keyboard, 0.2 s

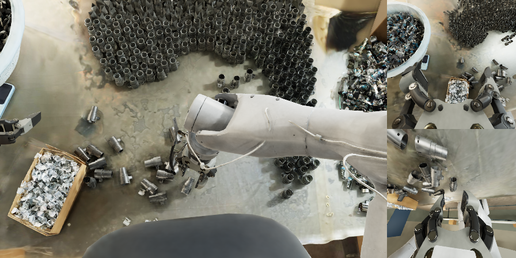R -5 869 154, -18 94 -28, 92 6 -40, 40. L -376 653 255, 16 57 81, 98 -1 -18, 121. Camera 935, 0 95 31, 100 0 0

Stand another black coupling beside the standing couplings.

R> a1 f4 s5 k5 e2
